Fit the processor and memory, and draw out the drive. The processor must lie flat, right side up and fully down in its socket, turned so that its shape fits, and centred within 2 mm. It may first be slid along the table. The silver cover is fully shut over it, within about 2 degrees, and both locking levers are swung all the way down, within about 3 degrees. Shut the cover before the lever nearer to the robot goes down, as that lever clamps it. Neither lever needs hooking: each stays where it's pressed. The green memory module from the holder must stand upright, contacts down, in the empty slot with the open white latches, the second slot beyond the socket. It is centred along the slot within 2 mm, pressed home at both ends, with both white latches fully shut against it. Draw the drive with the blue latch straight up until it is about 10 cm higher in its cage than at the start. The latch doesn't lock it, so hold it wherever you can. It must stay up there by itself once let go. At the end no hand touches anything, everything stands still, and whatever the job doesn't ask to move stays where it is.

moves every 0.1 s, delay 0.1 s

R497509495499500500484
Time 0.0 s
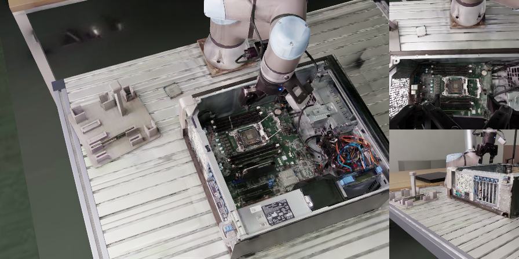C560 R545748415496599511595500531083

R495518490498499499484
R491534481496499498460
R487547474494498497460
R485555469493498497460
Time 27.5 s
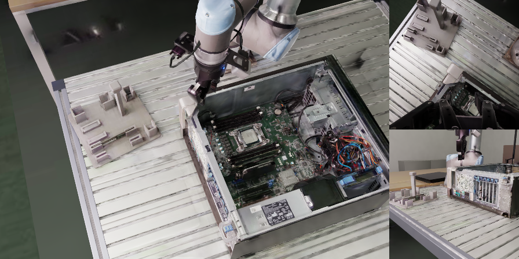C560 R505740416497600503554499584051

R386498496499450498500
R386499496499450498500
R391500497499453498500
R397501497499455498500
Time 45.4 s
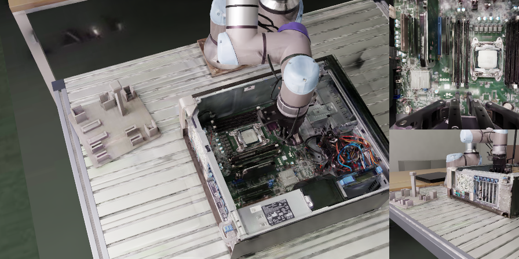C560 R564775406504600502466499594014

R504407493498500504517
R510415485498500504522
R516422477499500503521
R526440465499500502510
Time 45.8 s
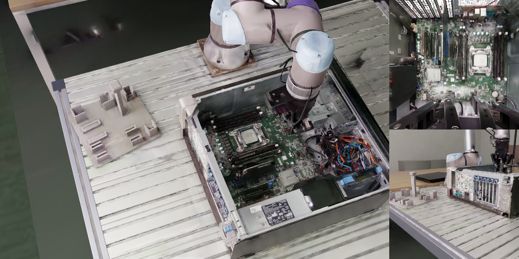C560 R565754404501600501466500594031

R534454454499500501510
R544472441
R551484431
R557492424
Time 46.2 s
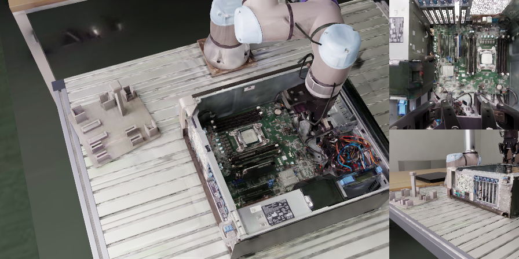C560 R572742393500600500466500594041

R561497419
R556499426
R551501434
R540509449
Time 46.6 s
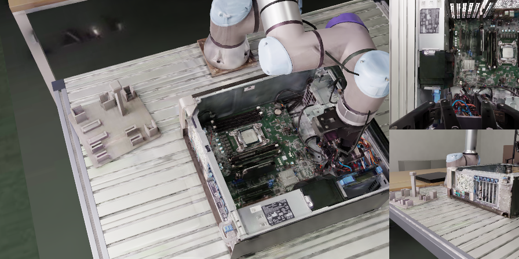C560 R586740375500600500466500594041

R530516462
R520525475
R512532485
R506532492
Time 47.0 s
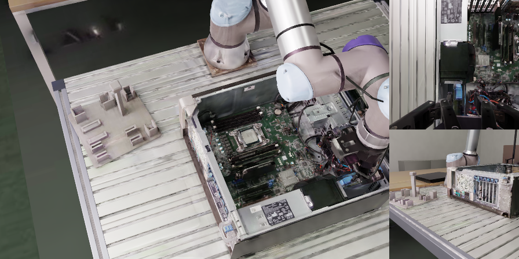C560 R594744365500600500466500594041

R503530496
R501523499
R501515500
R501508500
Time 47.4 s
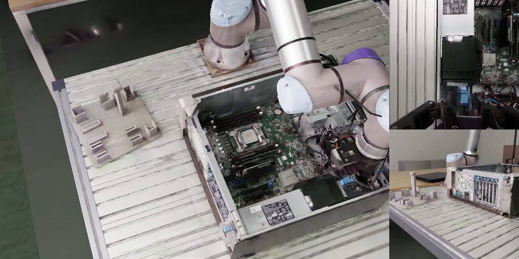C560 R595751364500600500466500594041

R501504500
R500502500
hold
hold
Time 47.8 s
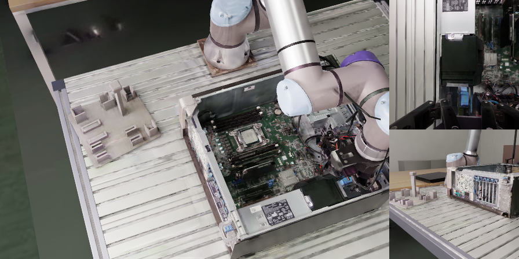C560 R595752364500600500466500594041

hold
R501500500501500500460
R501500501500500500460
R501499501500500500460
R501498500
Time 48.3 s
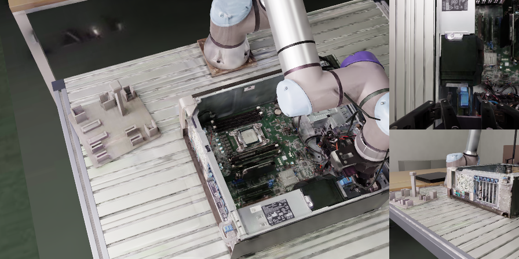C560 R595753364500600500466500594033

R501487500500500500474
R501476500500500500478
R501461500500500500478
R501449500500500500478
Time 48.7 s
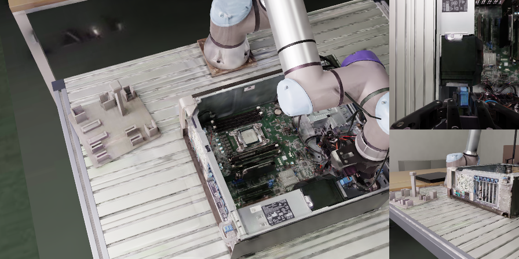C560 R595751364500600501466499594022

R501442500
R501438500
R501442500
R501446500
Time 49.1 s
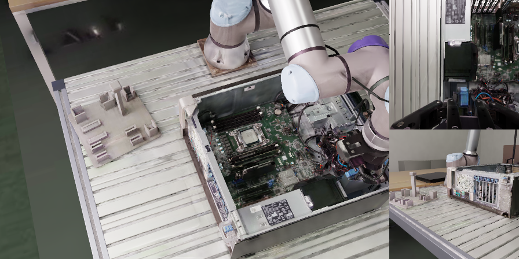C560 R595739364500600501466499594022

R501460500
R501473500
R501483500
R501490500
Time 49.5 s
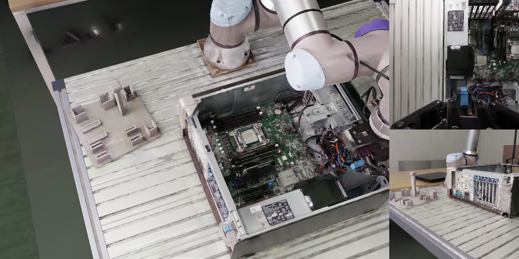C560 R595729364500600501466499594022

R501493500
R501495500
R501496500
R501497500
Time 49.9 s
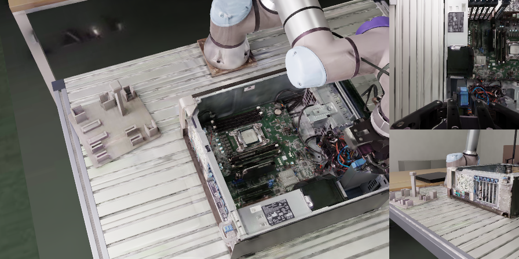C560 R595728364500600501467499594022

R501498500
hold
hold
hold
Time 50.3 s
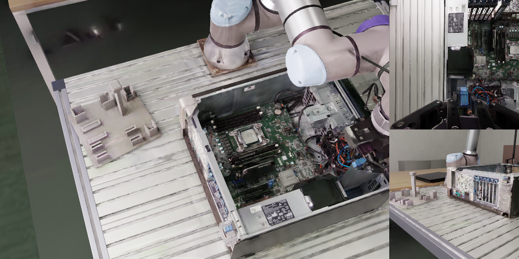C560 R595727364500600500467499594022

hold
R500501500500500500519
R500501500500500500519
R500500500500500500519
R500500500500500500519
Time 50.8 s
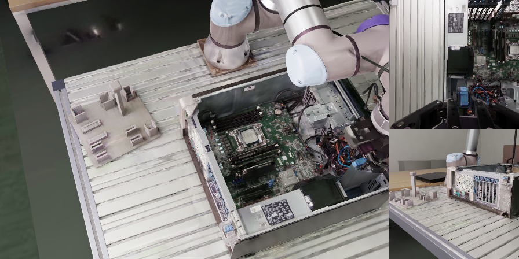C560 R595727364500600500467499594026

R500489499500500500511
R500479500
R500471500
R500467500
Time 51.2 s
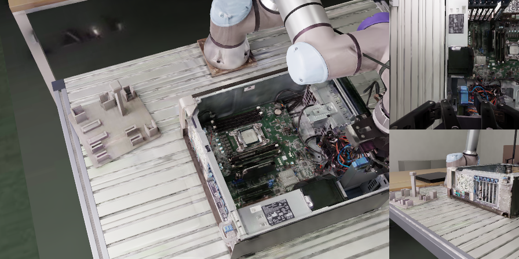C560 R595725364500600500467500594041

R500474501
R500483501
R500491501
R500496500
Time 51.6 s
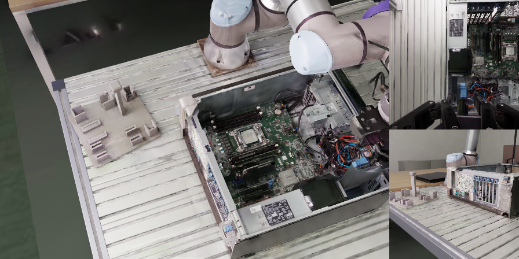C560 R596718364500600500467500594041

hold
hold
hold
hold
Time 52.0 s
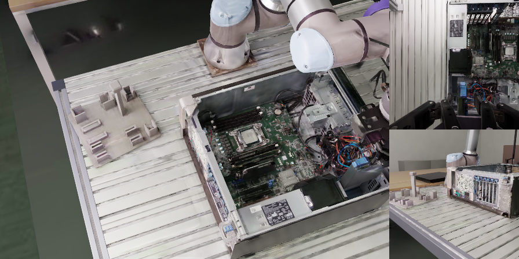C560 R596717364500600500467500594041

R500502500
R500502500
R500502500
R500502500
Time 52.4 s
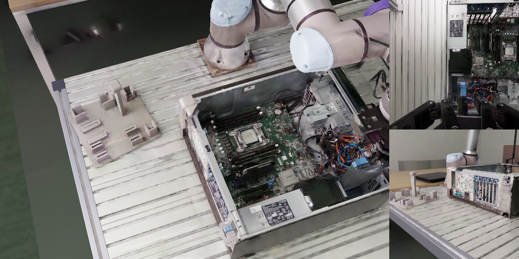C560 R596717364500600500467500594041

hold
hold
hold
hold
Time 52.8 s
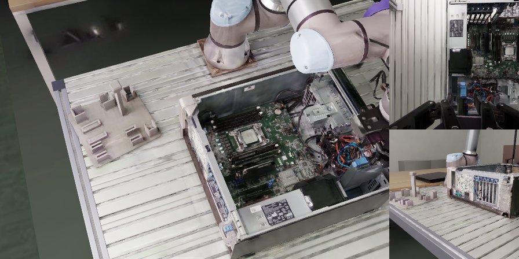C560 R596717364500600500467500594041

hold
hold
hold
hold
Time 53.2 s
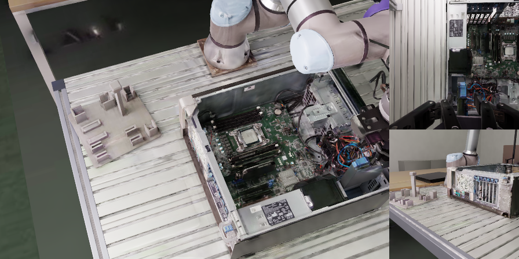C560 R596717364500600501467499594041

done
